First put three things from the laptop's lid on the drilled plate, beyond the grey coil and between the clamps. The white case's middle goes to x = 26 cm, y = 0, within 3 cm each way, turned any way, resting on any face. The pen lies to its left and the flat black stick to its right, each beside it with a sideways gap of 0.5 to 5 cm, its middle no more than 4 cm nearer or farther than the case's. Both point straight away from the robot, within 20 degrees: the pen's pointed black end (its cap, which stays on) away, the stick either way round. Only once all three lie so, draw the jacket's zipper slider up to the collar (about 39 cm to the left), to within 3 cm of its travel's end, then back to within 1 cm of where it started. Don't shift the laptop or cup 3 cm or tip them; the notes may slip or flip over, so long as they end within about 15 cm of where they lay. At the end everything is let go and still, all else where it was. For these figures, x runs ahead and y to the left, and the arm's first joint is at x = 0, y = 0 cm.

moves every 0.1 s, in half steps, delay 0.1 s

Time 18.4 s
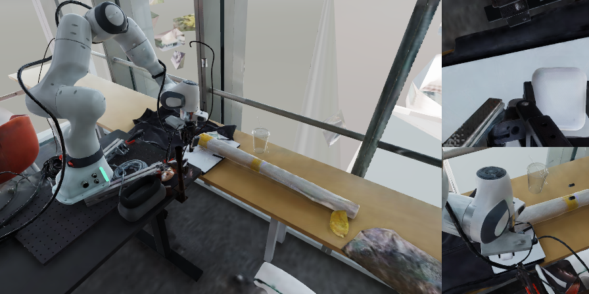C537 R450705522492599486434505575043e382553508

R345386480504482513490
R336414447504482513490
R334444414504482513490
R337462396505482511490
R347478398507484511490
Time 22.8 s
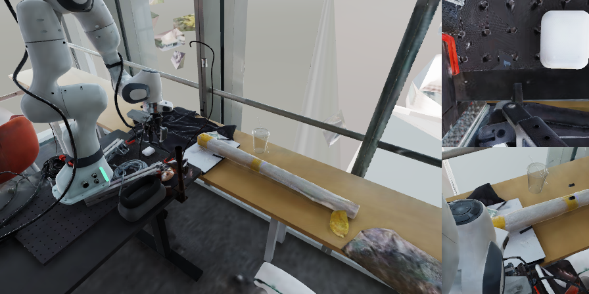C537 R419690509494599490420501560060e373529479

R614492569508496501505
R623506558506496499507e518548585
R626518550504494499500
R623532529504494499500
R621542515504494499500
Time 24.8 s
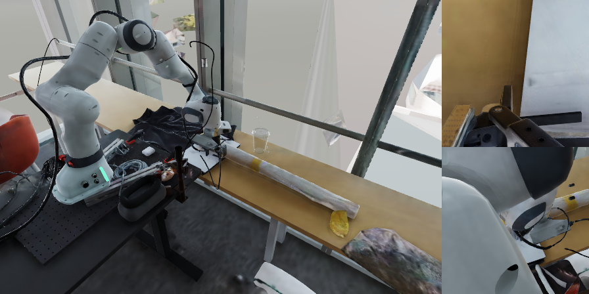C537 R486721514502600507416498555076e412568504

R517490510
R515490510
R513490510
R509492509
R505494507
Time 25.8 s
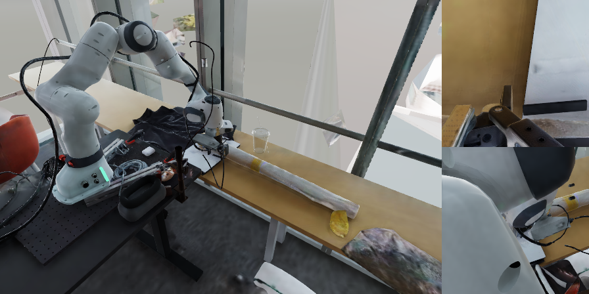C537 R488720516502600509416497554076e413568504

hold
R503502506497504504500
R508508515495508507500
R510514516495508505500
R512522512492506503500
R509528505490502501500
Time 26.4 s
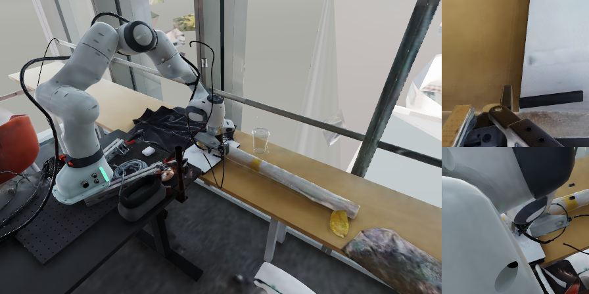C537 R489720519499599511417493556076e413569504

R506530501490502501500
R506526499490502499500
R505522497492502499500
R505518497492502499500
R505514497492502499500
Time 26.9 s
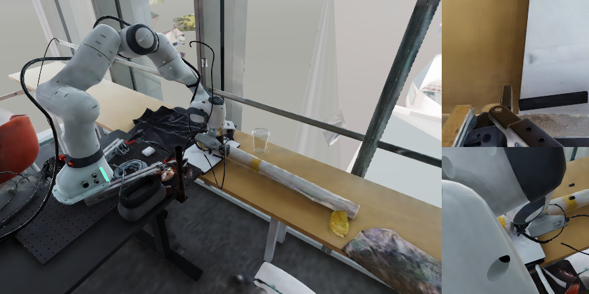C537 R489723519499600510417494556076e413572505

R505512497494502499500
R505512497494502499500
R505512497494502499493
R505512497494502499493
R503510496494502499491
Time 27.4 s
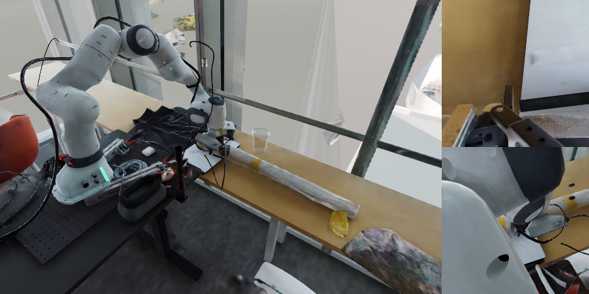C537 R489723519499600509417494556068e413572506

R502508498
R502506498
R500508498
R500508498
R500508498
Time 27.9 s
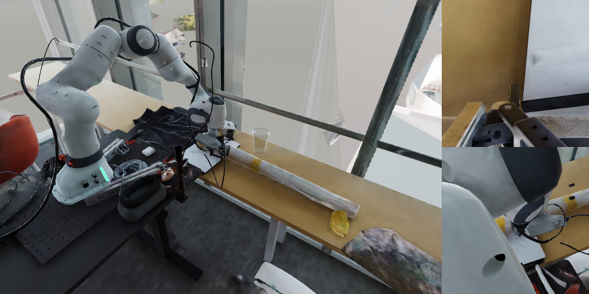C537 R489723519499600508418495557065e413573506

R500508498
R500508498
R500508498
R500508498
R500508498498500498485
R500508498498500498485
R498504498498500500487
R500500500500500500492
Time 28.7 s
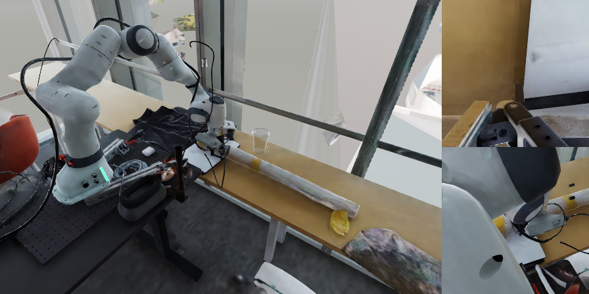C537 R490723519499600507418495557058e413572506

R500500500500500500492
R500500500500500500492
hold
R491496489
R483492479
R472482470
R463470460
R449440459
R441408461
R424382479502510498490
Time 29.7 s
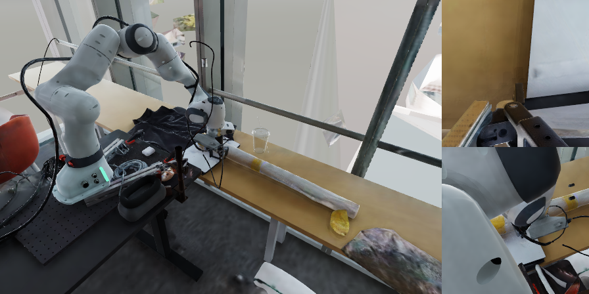C537 R487721515499600505418496558058e410569506

R408366493504522499490
R388376506504542501490
R373392512502554500490
R369410514500562500490
R371424512500564500490
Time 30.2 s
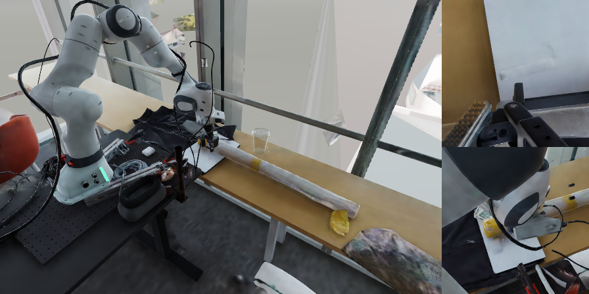C537 R474704518502600504435498576058e396555505

R378432509500562502490
R386434506500562502490
R393436503500560502490
R397438502502558502490
R396446495502558502490
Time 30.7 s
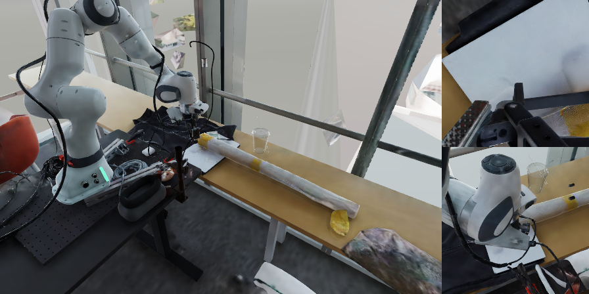C537 R458695523505600499469503595058e379547503

R395452487504560503490
R393460471503562505490
R393468459503564505490
R390480436503570506490
R386488417501574506490
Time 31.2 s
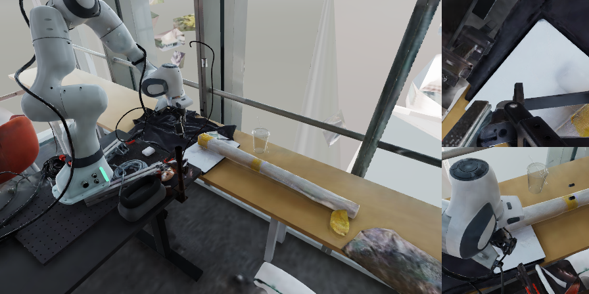C537 R444689522507600495509504600058e365541498

R386498395501580506490
R386506381501582506490
R386516379503582508490
R387522381505580509490
R399528399507556509490
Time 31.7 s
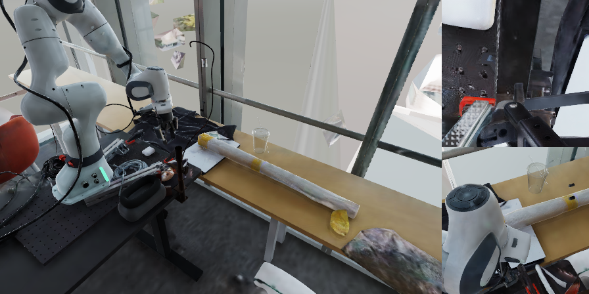C537 R430689504505599489556506583058e357537492

R411534417507534509490
R424534437507518509490e535482479
R434534450507508509490e536488489
R449528462507502507490
R460524468507500507490
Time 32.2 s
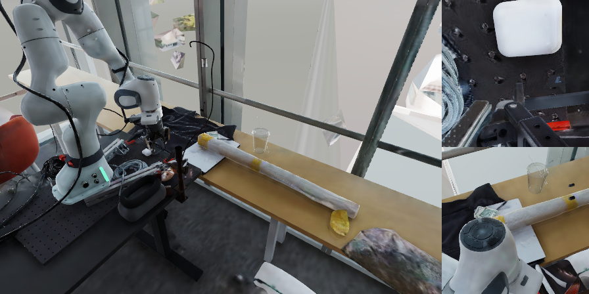C537 R421695494503599490568506573058e357536492

R467520473505498507490
R473518476505498507490
R479514479503498505490
R482512481e509502505
R486508486
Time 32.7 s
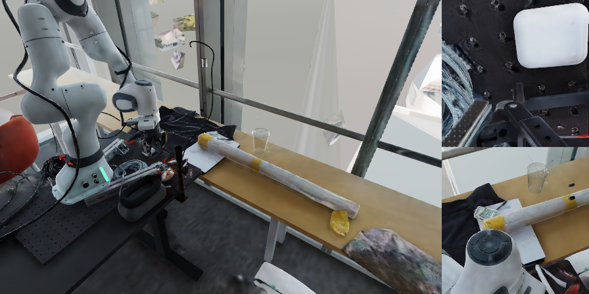C537 R418698492501600491569506573058e359537494

R486506486
R486504488
R484504488501496504490
R482504487503496505490
R484504488501498504490
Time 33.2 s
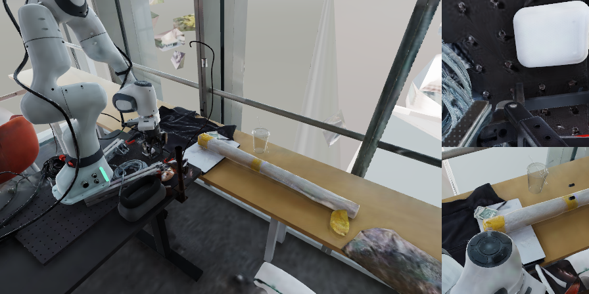C537 R418698492502600491568505573058e358538495

R486502488
R489500490
R490498497
R492498499
R492498499
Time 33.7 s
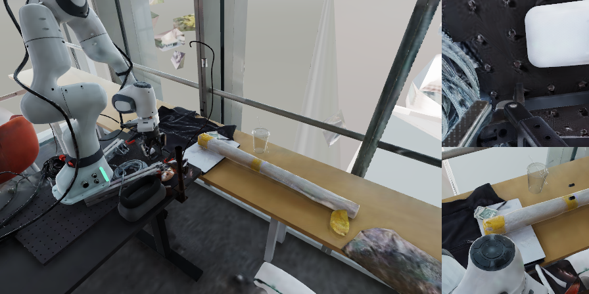C537 R417699490501600491568506574058e359538495

R494498499
R496498501
R497498504
R501498504
R503498505
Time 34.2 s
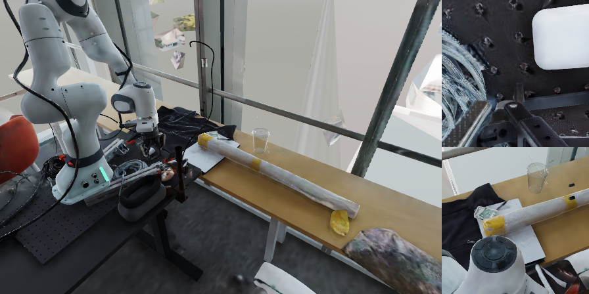C537 R416698490500600492568506573058e359538494

R504500503
R504500501
R504500501
R504500501
R504500501
R504500501
R504498501500498500514
R504498501500498500514
R505492505500498500514
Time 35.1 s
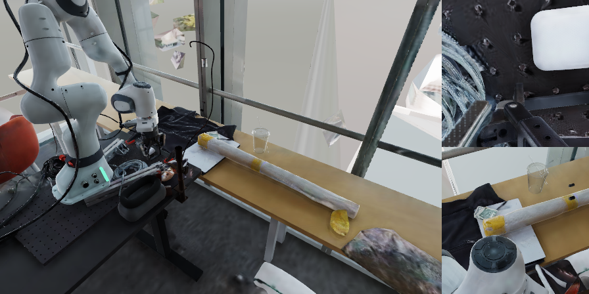C537 R416698490500600492568506574067e360537493

R509488509
R512478516
R515468524
R515462534
R511458538502506502500
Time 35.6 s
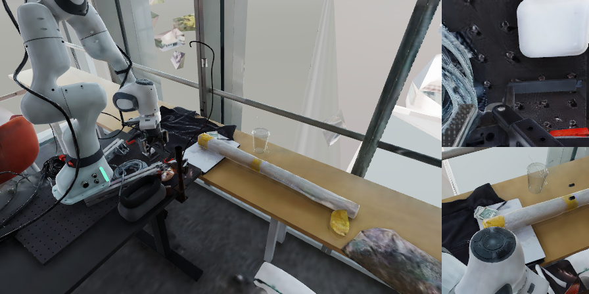C537 R421695492502600491565505575072e360535491

R526462556503500505500
R544466575503494506500
R571474597505488509491e492526541
R593478612503484508491e501542565
R612486609501480506489
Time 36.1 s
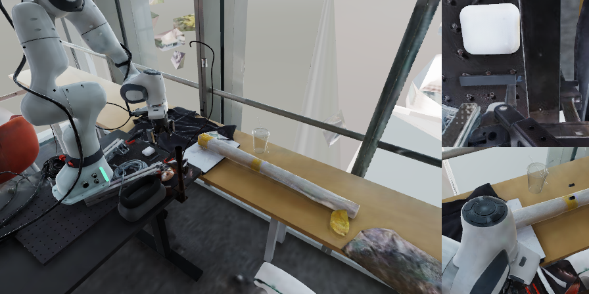C537 R430688507500600497561503579063e361535489

R621494602497478506500
R620508592495476505491
R619518587493474507500
R623530584493472507492
R626540582493472507500
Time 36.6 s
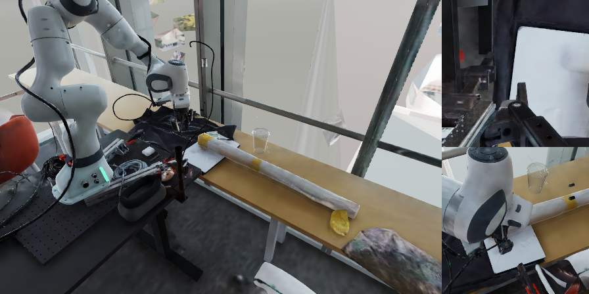C537 R453685526499600502550499587054e370543500

R628546583493472509491
R625550584493472509495
R621552584493472509492
R615554585493472509500
R608556582492474511493
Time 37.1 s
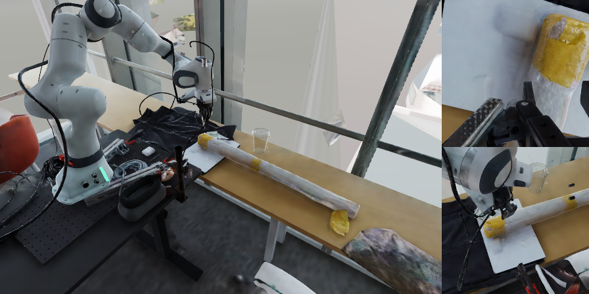C537 R479687541498600505536497593040e385556510

R600558581492474511500
R588572575492474511492
R579586572492474511500
R550620560490480511500
R526646548490486511500
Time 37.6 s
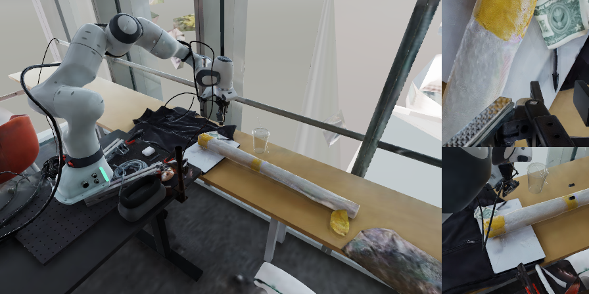C537 R500692553495600506524495597032e400572513

R499654536489490509500
R482650528491494509500
R476622525493496507500
R476596525495498505500
R479568521495500505500
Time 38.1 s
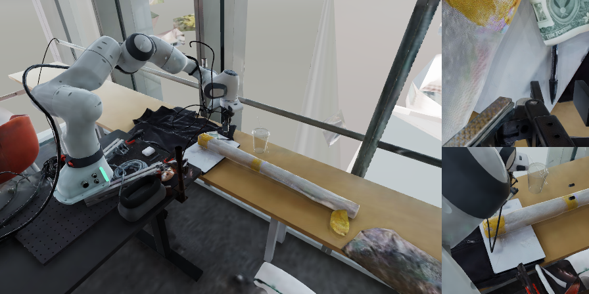C537 R502710556494600503520498598032e408587515

R477550519497502506500
R475542517497502506500
R474540514497504506500
R472540514497504508500
R470542512497504508500
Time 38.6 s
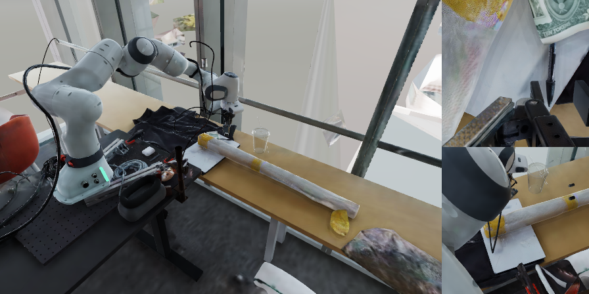C537 R503712557494600503519498598032e409590515

R472538510495502505500
R479528505495500505500
R488512502
R494500501
R500490500
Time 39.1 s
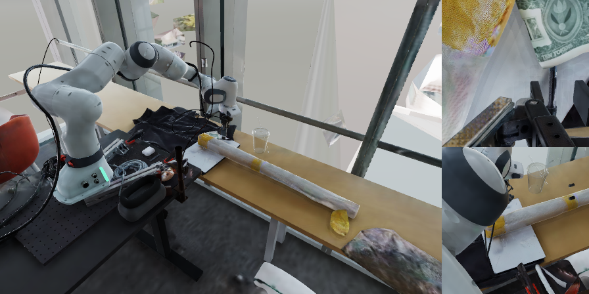C537 R499718559491600501520501598032e409594516

R503488496
R503490494
R501494494
R496496497
R496498499
